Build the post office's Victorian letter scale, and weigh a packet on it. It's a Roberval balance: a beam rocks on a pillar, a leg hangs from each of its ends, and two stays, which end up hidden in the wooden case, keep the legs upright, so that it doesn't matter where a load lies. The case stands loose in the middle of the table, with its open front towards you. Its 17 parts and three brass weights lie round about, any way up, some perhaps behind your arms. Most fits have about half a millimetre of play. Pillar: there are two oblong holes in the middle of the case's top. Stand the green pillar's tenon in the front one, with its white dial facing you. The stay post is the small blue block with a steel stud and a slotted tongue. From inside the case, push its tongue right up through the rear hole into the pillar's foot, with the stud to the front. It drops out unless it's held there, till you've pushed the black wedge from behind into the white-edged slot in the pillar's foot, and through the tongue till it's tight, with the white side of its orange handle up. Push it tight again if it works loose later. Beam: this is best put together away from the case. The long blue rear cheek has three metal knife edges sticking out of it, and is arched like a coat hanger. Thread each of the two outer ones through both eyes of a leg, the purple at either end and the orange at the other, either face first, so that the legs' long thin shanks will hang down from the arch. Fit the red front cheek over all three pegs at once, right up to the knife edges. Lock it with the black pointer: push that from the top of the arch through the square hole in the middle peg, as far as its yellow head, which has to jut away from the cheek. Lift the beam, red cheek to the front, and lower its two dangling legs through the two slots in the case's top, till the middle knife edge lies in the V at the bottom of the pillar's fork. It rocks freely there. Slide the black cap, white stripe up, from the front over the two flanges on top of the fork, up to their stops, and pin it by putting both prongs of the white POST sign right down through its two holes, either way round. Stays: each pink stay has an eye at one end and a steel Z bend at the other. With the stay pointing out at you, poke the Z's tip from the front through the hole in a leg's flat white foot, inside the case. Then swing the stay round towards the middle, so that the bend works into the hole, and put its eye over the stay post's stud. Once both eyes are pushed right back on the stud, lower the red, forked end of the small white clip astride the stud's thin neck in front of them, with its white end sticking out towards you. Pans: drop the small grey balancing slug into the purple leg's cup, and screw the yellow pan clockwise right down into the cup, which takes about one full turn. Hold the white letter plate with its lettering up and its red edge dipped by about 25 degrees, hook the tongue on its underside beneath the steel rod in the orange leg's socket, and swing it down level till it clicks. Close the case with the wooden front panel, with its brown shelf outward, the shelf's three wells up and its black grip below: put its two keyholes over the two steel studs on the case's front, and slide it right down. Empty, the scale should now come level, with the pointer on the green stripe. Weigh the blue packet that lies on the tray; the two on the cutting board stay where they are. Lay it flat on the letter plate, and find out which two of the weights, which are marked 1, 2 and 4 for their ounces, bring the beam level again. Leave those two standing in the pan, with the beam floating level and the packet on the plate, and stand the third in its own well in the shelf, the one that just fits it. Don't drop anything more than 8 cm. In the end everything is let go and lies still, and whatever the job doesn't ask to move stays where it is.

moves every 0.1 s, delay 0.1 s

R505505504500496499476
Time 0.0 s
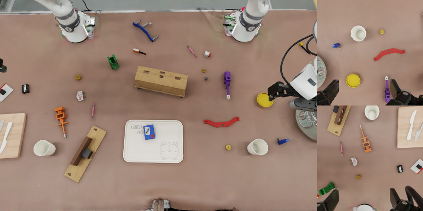C569 R357646342501599515400502495084e366594448 L609666318501600496401502517085e628596439

R510510508501493499476
R518519515501486498477
R525524521501482497491
R532530530501476496500
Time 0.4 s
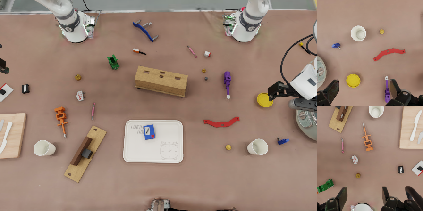C569 R360651343501598518401504484060e367593450 L609666318501600496401502517085e628596439

R536534538500473496500
R539536544500470495500
R540538547500469495500
R540539548500468495500
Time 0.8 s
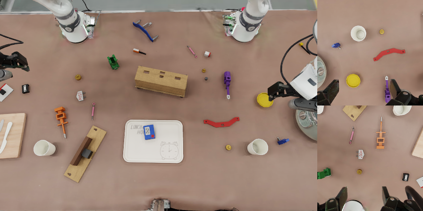C569 R370661350500598521409509461060e368592455 L609666318501600496401502517085e628596439

R540540547500468495500
R539540546500468495500
R539540545500468494500
R538539545500469494500
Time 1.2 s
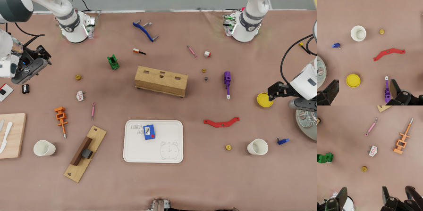C569 R383674361497597523427514433060e369591463 L609666318501600496401502517085e628596439

R539538544500469494500
R540538544500469493500
R540538544501468493500
R540538543501468493500
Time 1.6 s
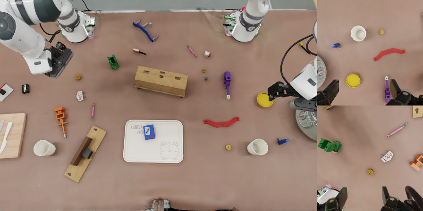C569 R396689373493597524457519412060e369590468 L609666318501600496401502517085e628596439

R540537542501469493500
R540537542501469492500
R540536542501469492500
R539536541501469492500
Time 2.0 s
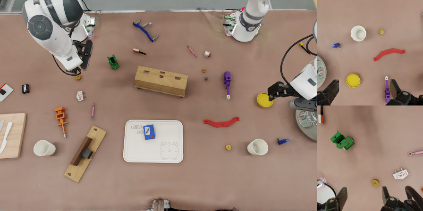C569 R409702384491596525490524403060e370590469 L609666318501600496401502517085e628596439

R538536540501469493500
R536534537501471493500
R535534534502473494500
R532531529502476494500
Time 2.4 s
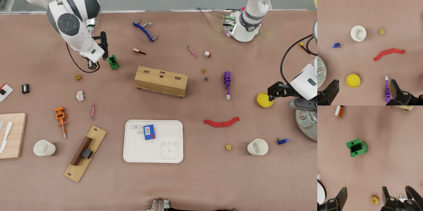C569 R418712394488597523518525405060e371591469 L609666318501600496401502517085e628596439

R529529525502479495500
R525525520502482496500
R522521518503485496500
R518516514502489496500
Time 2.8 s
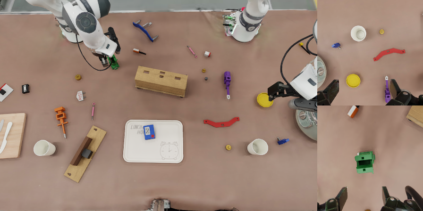C569 R426721401486597521539525411060e374591468 L609666318501600496401502517085e628596439

R515512511502491497500
R510507507501495497500
R507504505501497498500
R505502504
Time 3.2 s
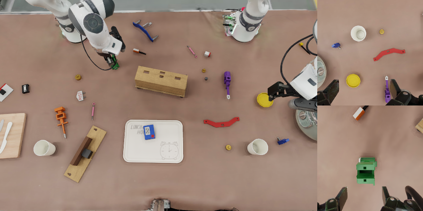C569 R429724403486597521547525416060e375591466 L609666318501600496401502517085e628596439

R504501503
R504501503
R504501503
R504501503
R504501503
R503500503
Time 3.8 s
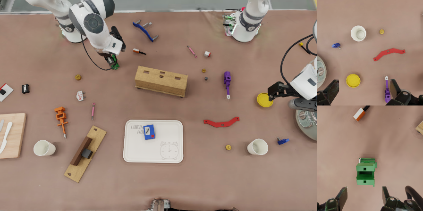C569 R430724404486597521548525416060e376591465 L609666318501600496401502517085e628596439

R502500502
hold
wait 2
R503507504500502500507
R506514509500503500507
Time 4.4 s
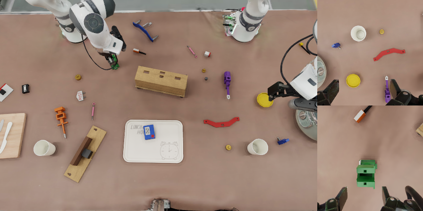C569 R431725404487597522548525416060e376591465 L609666318501600496401502517085e628596439

R506520512501504500507
R506523512501504500500
R504519509500504501500
R502516506500504501500
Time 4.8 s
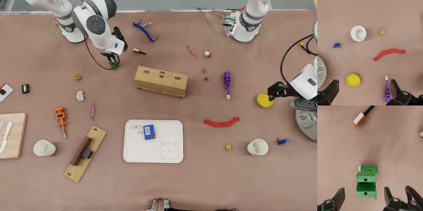C569 R432730407489597523548525416067e377591464 L609666318501600496401502517085e628596439

R501513504500503501500
R500511503
R500510503
R500508502
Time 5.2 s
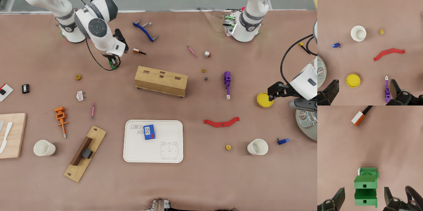C569 R433734408489597523547526415067e379592461 L609666318501600496401502517085e628596439

R500508503
R500508503
R500508503
R500506502
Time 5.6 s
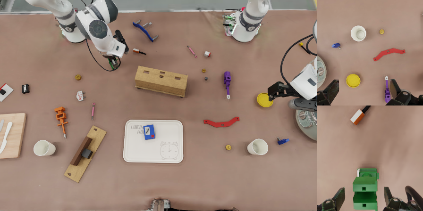C569 R432736409489597523547526415067e380592460 L609666318501600496401502517085e628596439

R500504502
hold
hold
hold
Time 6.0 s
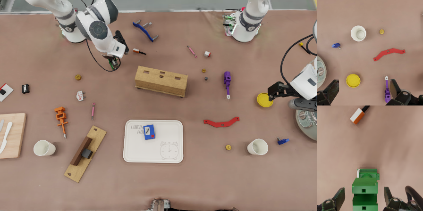C569 R432737409489597523547526416067e380592459 L609666318501600496401502517085e628596439

hold
hold
hold
hold
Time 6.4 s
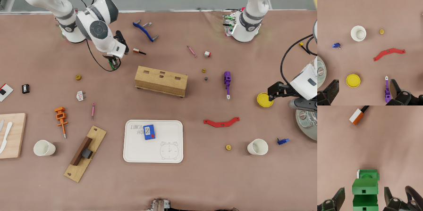C569 R432737410489597523545526415067e380592459 L609666318501600496401502517085e628596439

hold
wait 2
R499502499
R499504500
R499506500499500501500
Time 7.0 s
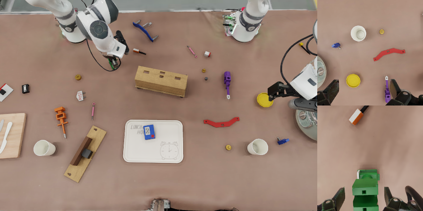C569 R432738410489597523545526414067e380592459 L609666318501600496401502517085e628596439

R499508500
R499506500
R499504499
R499502499
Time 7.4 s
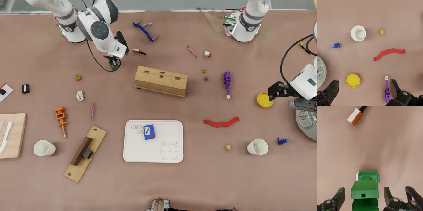C569 R433740410489597523544526414067e381592458 L609666318501600496401502517085e628596439

R499501498
R499500498
R499500498
R498500498
R498500498
R498500498
R498500498
R498500498
R498500498
R498500498
R499500498
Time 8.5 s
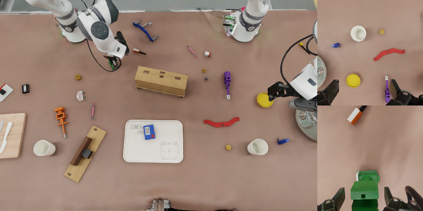C569 R432740410489597523544525414067e381593458 L609666318501600496401502517085e628596439

hold
hold
hold
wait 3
R500500500501501500460
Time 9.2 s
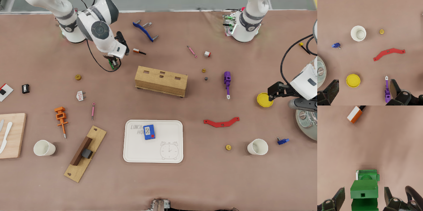C569 R432740410488597522545525414067e381593458 L609666318501600496401502517085e628596439

R500500500501501500460
R500500500501500500460
R500500500501500500460
R500500499501500500460
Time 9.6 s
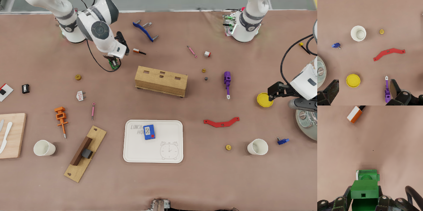C569 R432740410488597522544525414041e381593458 L609666318501600496401502517085e628596439

R500500499500500500460
R501500499500500500460
R500500499
R500500499
R500500499
R500500499
R500500499
R500500499
R501500499
R501500499
R501494499
R501489499
R502481499
R502474500
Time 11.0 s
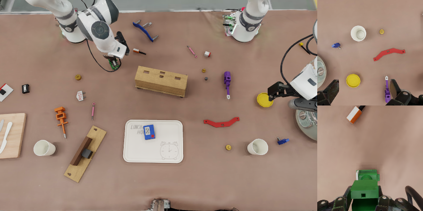C569 R432739410488597522545525414041e381593458 L609666318501600496401502517085e628596439

R509465497500503500490
R517457494498506500490
R530447490496510499490
R540441488495512499490
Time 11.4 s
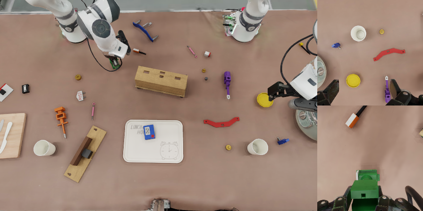C569 R437732406489597522540524412041e380592460 L609666318501600496401502517085e628596439

R550437486495514499490
R555436484495516499490
R559439482494517499490
R562443480494518499490
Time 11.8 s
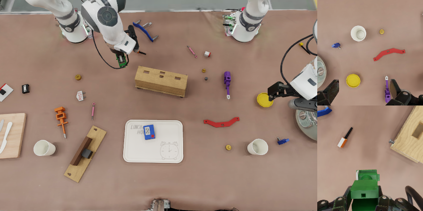C569 R451717401492598517527518406041e380592462 L609666318501600496401502517085e628596439

R566453477494519499490
R570462475495519499490
R574476472496520499490
R577485470496520500490
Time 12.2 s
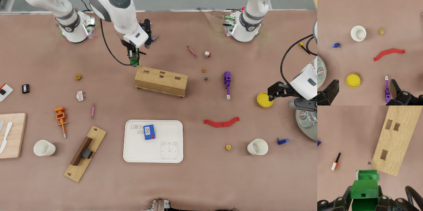C569 R469702394497600508508508401041e384593459 L609666318501600496401502517085e628596439

R575495470496519500490
R572500472497518500490
R563504476498516500490
R555505479498514500490
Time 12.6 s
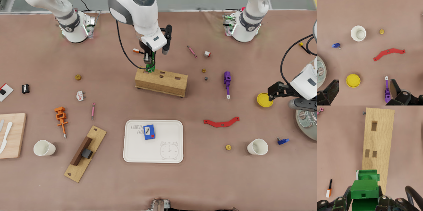C569 R490700385499600502487501401041e394598448 L609666318501600496401502517085e628596439

R539509484499510500490
R527512489499507500490
R514513494500504501490
R507511496
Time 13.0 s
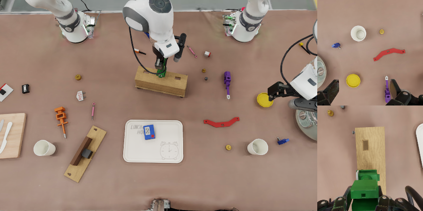C569 R502705381500600500476500403041e402605440 L609666318501600496401502517085e628596439

R504505497
R503499497
R502496498
R502494498
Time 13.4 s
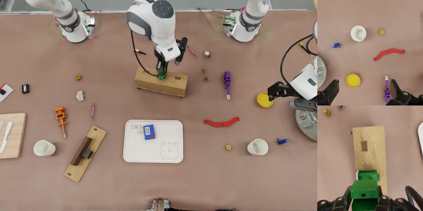C569 R502709381499600500475500403041e404607438 L609666318501600496401502517085e628596439

R502494498
R502494498
R502494498
R502494498
R502495499
R501497500
R499498501
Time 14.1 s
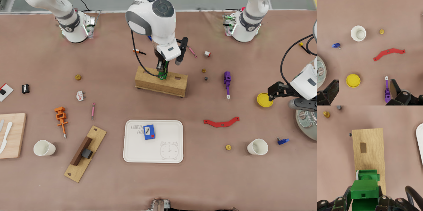C569 R503708380499600499475499403041e404607438 L609666318501600496401502517085e628596439

R498499501
R498500501
R498500501
R498500501
R498500502
R498500502
R498500502
R498500502
R496502503500499500490
R495504504500498500490
R494505505
R493506505500497499490
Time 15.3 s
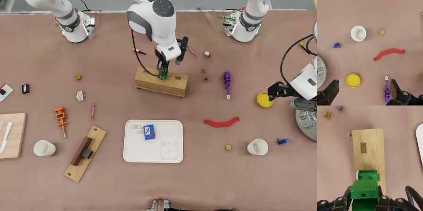C569 R503708380499600499475499403041e404607439 L609666318501600496401502517085e628596439

R494505504
R495503503
R496501502
R496499502
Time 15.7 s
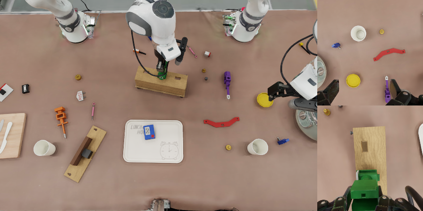C569 R503709381499600500476499403041e404607439 L609666318501600496401502517085e628596439

R495498502
R495497501
R495497501
R495497501
R495497501
R495497501
R495497501
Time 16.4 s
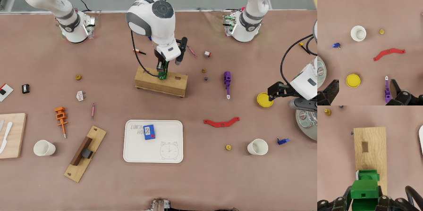C569 R503710381499600499477499403041e404606439 L609666318501600496401502517085e628596439

R496498501
R498499502
R500500502
R501500502
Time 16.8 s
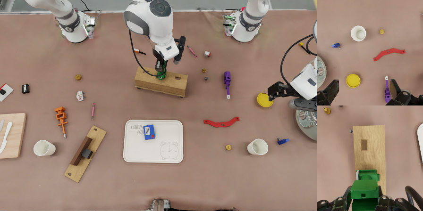C569 R501709381500600498478498403041e403605440 L609666318501600496401502517085e628596439

R502501502
R503501501
R503501501
R503500501
R503500501
R503500502
R503500502
R503500502
R503500502
R503500502
R503500502
R503500502
R503500502
R503500501
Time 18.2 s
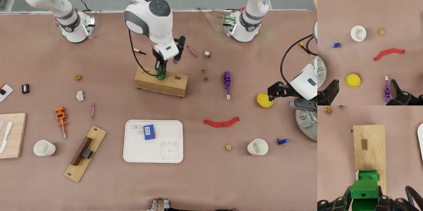C569 R501709381500600499477499403041e402605440 L609666318501600496401502517085e628596439

R502501500
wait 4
R502501499
R502501499
R502501499
R502501500
R502501500
R503501500
R502501499
R502501499
R502501499
R502501499
R502501499
R502501499
R502501499
R502501499
R502501499
R502501499
R502501499
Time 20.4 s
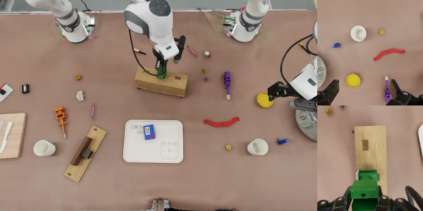C569 R502709381500600499477499403041e402605440 L609666318501600496401502517085e628596439

R501501500
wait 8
R499502501
R499503501
R499504501
R499505500
